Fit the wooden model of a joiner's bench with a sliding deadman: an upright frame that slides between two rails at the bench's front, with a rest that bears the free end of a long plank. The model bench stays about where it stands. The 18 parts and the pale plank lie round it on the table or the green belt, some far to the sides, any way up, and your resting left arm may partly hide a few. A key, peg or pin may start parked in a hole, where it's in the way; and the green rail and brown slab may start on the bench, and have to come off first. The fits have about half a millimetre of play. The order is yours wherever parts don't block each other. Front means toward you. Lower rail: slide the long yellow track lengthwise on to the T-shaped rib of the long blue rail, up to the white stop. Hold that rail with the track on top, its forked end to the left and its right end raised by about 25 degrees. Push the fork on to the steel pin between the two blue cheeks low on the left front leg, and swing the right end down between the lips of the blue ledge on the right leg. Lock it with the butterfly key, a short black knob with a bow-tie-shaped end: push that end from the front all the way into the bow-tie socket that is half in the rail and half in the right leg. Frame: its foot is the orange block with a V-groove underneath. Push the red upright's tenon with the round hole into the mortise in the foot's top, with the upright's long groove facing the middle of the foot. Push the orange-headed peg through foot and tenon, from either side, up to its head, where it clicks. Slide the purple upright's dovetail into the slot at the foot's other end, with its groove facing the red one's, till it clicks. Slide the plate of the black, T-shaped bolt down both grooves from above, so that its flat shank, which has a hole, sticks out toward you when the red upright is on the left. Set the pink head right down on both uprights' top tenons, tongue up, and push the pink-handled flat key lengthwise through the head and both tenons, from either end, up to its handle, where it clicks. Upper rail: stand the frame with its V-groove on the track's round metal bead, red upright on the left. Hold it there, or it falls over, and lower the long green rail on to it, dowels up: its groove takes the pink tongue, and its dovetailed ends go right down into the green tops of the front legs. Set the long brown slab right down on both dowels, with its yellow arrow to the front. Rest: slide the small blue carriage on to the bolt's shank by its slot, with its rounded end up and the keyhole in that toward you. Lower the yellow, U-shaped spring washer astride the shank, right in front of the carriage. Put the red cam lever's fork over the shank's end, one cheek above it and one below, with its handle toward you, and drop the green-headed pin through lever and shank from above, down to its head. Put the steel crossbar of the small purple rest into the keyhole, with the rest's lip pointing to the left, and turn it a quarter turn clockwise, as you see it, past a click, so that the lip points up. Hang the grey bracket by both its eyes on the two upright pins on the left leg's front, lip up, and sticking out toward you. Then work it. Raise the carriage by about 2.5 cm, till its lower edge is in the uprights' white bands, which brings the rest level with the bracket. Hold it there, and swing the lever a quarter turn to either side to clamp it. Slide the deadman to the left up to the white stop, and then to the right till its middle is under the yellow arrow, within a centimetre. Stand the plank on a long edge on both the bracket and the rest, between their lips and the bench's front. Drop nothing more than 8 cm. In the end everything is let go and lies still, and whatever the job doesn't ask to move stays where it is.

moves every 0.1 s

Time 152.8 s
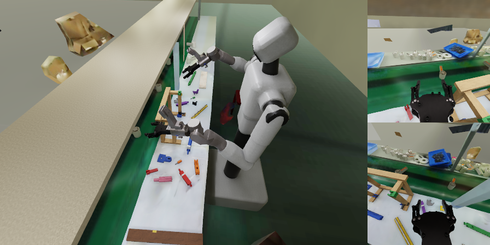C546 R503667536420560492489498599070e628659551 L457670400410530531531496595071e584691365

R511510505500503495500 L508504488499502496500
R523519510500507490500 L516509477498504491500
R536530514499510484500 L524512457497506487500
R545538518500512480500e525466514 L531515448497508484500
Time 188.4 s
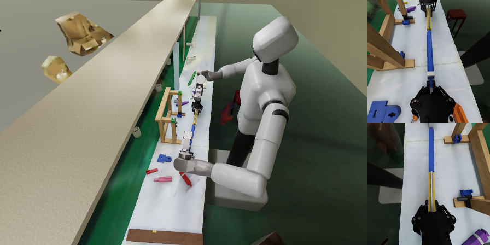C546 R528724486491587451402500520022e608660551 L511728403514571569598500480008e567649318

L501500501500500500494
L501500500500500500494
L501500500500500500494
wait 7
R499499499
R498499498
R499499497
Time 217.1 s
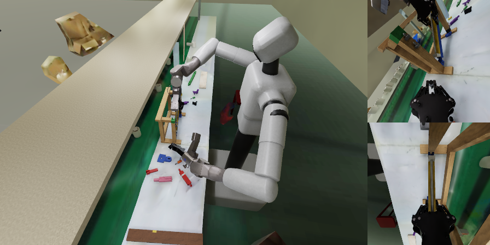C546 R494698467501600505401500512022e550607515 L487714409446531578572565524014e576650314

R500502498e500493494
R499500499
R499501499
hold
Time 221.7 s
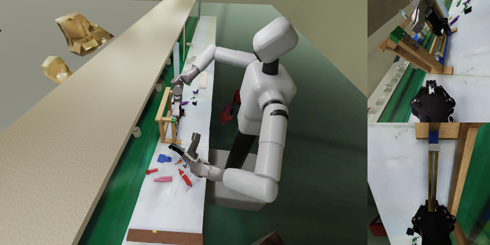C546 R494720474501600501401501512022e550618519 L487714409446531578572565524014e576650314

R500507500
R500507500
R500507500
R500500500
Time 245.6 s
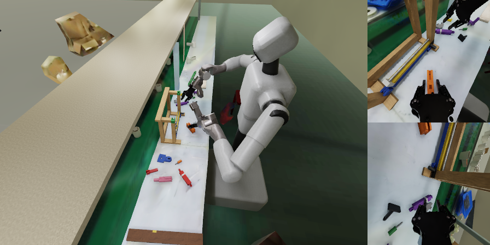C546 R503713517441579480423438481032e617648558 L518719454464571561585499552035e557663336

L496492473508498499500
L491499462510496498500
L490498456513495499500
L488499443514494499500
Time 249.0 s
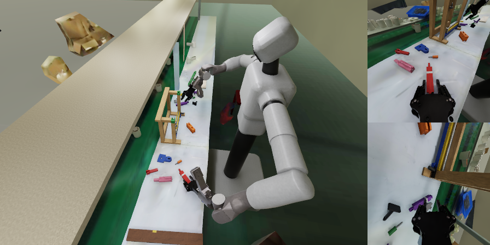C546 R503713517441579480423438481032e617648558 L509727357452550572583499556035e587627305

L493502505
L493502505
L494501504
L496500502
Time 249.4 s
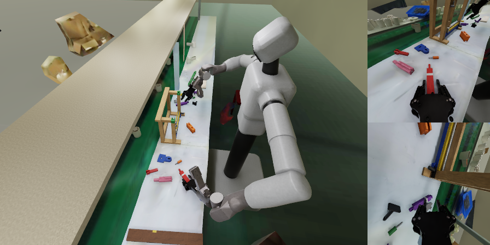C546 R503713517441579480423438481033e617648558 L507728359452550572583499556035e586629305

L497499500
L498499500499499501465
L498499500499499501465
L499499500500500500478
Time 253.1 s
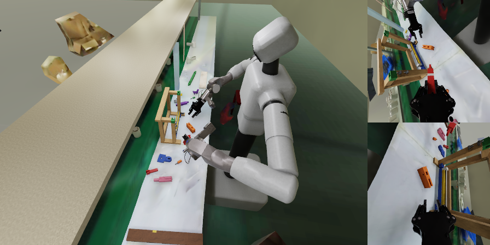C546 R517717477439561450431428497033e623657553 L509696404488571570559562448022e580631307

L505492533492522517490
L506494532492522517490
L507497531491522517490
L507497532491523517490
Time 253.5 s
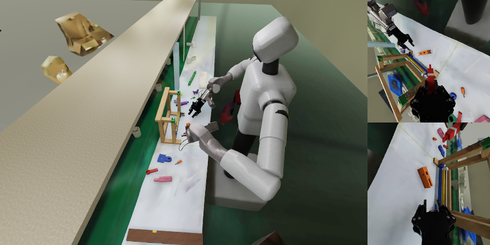C546 R517717477439561450431428497033e623657553 L511695415490578562523563426022e571638312

L507497532492522517490
L508500531492522517490
L510502530492522517490
L509502530492523517490
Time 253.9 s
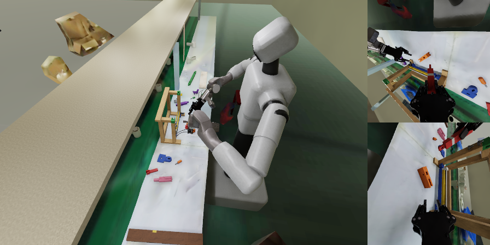C546 R517717477439561450431428497033e623657553 L513695426488583555483553417022e561643319

L510503529491522516490
L509504529491522517490
L510504529492523517490
L510504528491522517490
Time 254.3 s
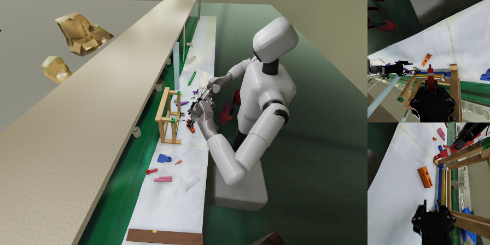C546 R517717477439561450431428497033e623657553 L515697437482586548446532422022e552647329

L510504529491522517490
L511503528492521515490
L510503525492519514490
L508503520493516512490
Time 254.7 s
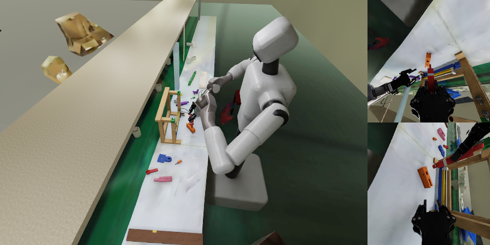C546 R517717477439561450431428497033e623657553 L517698447475587543422509438022e544649339

L508503518495514510490
L505508511497509506490e490489508
L505514506498505502490e493487503
L500513499
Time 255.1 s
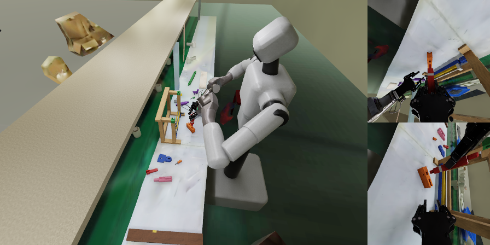C546 R517717477439561450431428497033e623657553 L519700451473586543415500447022e541647343

L501511499
L501506500
L502504500e498495499
L502502500e498494499
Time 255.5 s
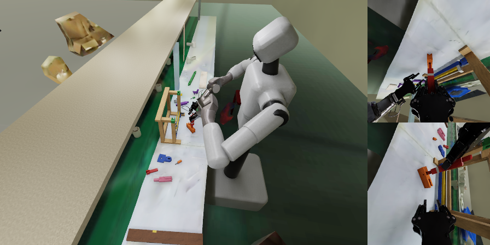C546 R517717477439561450431428497033e623657553 L519703451474587543415500447022e541647343

hold
L501502499
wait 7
L500501500
L500503500
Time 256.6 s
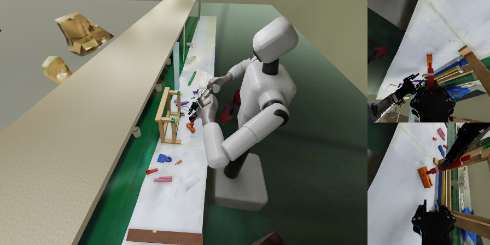C546 R517717477439561450431428497033e623657553 L519703451473587542415499448022e540646343

L501503500
L501503500e497492499
L500503500e496490499
L498502499
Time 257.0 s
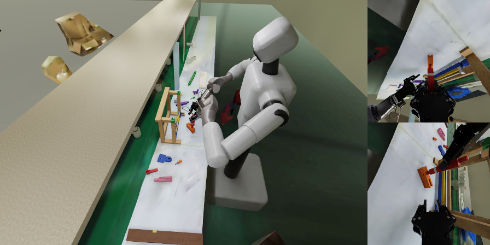C546 R517717477439561450431428497033e623657553 L519705451474587542415500448022e540644343

L499502499
L499502500
L500504500
L500506500e498495500
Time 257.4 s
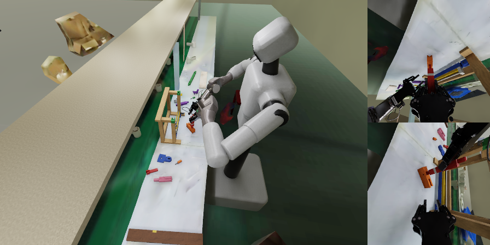C546 R517717477439561450431428497033e623657553 L519706451474587543415500448022e540644343

L501508500e498495500
L498507499
L499507499
L500507500
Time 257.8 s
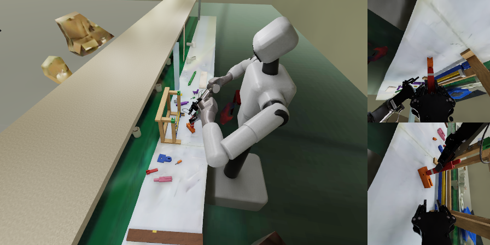C546 R517717477439561450431428497033e623657553 L519708451473587542415499448022e539643343

L501506500
L500505500
L500504501
L501504501
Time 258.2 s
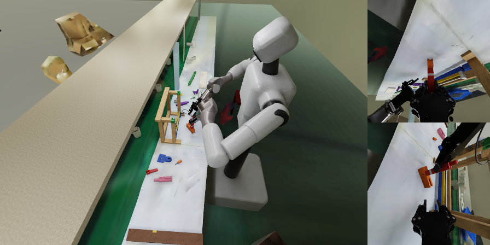C546 R517717477439561450431428497033e623657553 L519710451473587542415499448022e540644343

L501503501
L500500500
hold
hold
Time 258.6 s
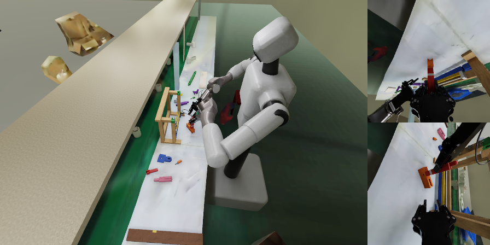C546 R517717477439561450431428497033e623657553 L519710451473586543415500448022e540644343

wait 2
L500500500500500500514
L500500500500500500511
L500500500500500500509
hold
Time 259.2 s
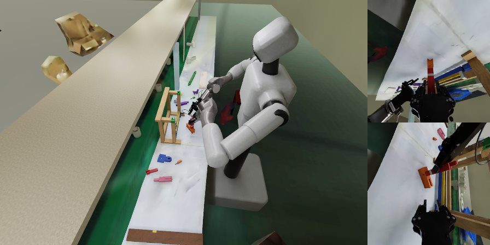C546 R517717477439561450431428497033e623657553 L519710451473587542415499448031e540644343

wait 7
L503492496
L505484492
L504478489
L504476488
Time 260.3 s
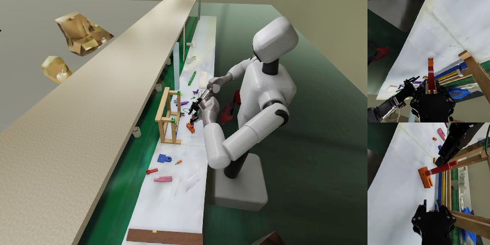C546 R517717477439561450431428497033e623657553 L521704448474587542415500447031e541642340

L499487485500494500500
L493498483500488499500
L490505478499483498500
L490507474499480497500
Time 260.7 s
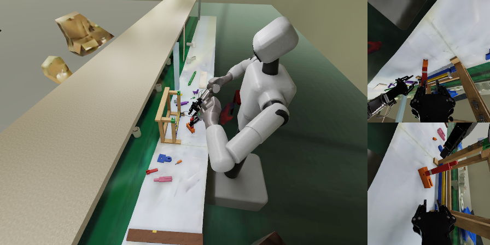C546 R517717477439561450431428497033e623657553 L518704440468588536427502432031e543640335

L488508469499477496500
L487509465499474495500
L486510463499473495500
L486510463499473496500e508492488
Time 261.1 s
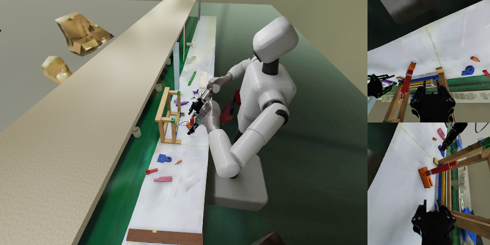C546 R517717477439561450431428497033e623657553 L513707426464591522458505410031e547641331

L485510462499473496500e506489489
L484509461499473496500
L484510461499472496500
L485510462499472495500
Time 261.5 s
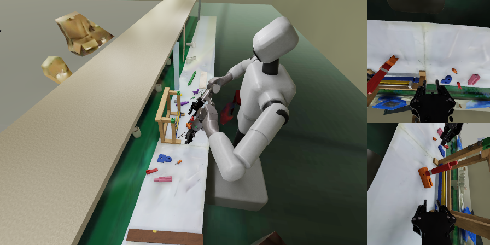C546 R517717477439561450431428497033e623657553 L507712410464593506497506400031e550638327

L485510463499473495500e501490496
L484510463499473495500e499486497
L483509461498473496500
L483509461498472496500
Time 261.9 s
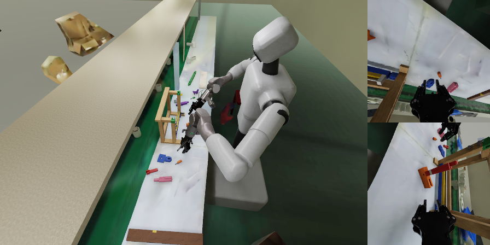C546 R517717477439561450431428497033e623657553 L502716396472596492537503407031e550635326

L487508467499476496500
L489506473499481497500e497488500
L492504482499487498500e495485501
L492501487499492500500
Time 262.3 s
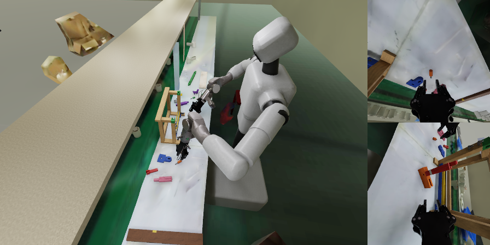C546 R517717477439561450431428497033e623657553 L498718386479597485558500419031e549633326

L496500495499497500500
L499500498
hold
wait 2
L498508499
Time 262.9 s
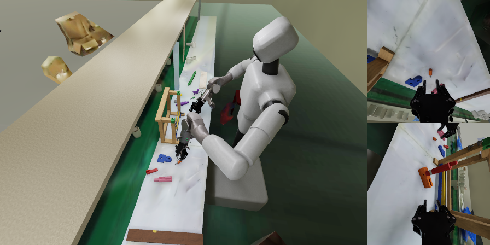C546 R517717477439561450431428497033e623657553 L497718385479596484560500420031e549632326

L497515498500501500500
L498517497
L500511498e496491502
L500508498e494488503
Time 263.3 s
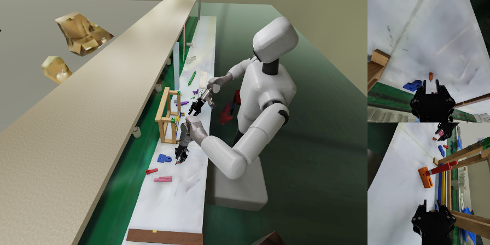C546 R517717477439561450431428497033e623657553 L497724385479597485559500419031e548632327

L496506497
L497507497
L498508499
L499509499e496493504
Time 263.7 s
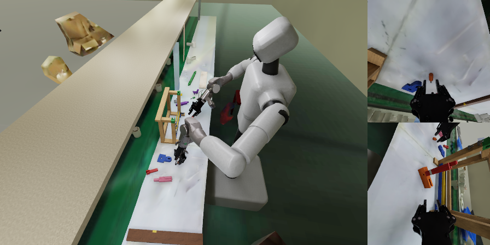C546 R517717477439561450431428497033e623657553 L496727384479597485559500420031e547631328

L500508499e495491504
L498505497
L498502499
hold
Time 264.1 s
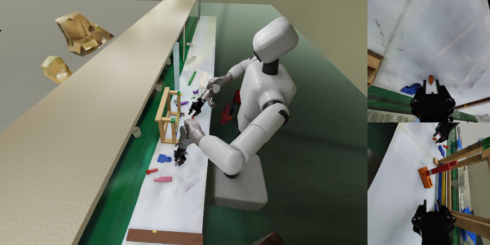C546 R517717477439561450431428497033e623657553 L495729384479596484559500419031e546629329

L500500500500501500469
L500500500500501500469
L500500500500500500481
L500500500500500500488
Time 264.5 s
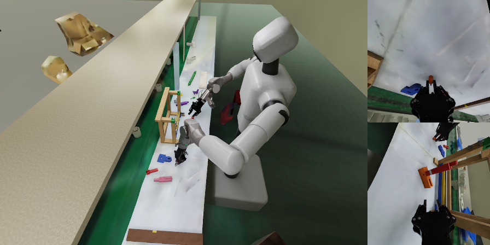C546 R517717477439561450431428497033e623657554 L495729384479596484559500419013e546629329

L500500500500500500488
L500500500500500500488
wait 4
R500496498503495504495 L500491500
R501492496505491509495 L500482500
R500487495508486514500 L499475501
R501484493510482517500 L499471502
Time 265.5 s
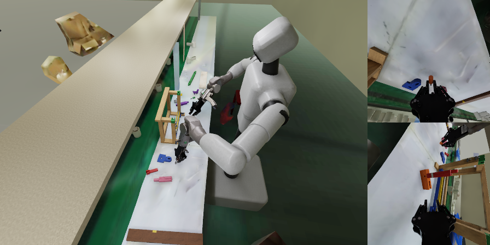C546 R517713474438556445444419480028e622655555 L496722383480597484559499419013e546626328

R501482493510481519500 L504476511504497499490e499481500
R501482494510481519500 L509483519507494497490e496482503
R501484495510481518500 L512483526508492496490
R499483495511481518500 L515480532510491495490
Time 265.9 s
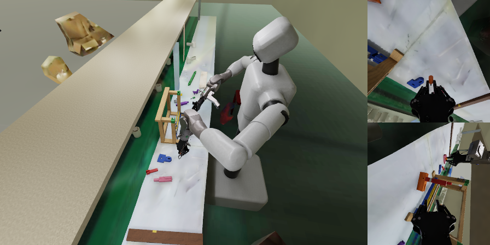C546 R518707471440548436473413459028e621651557 L500716390486598490566502425013e546621328

R499483494511481519500 L518475542512489493490
R499482494510481519500 L520472548514487492490e493490508
R499483495510482518500 L519471552515487492490e493490509
R498482495510482519500 L516471550514486493490
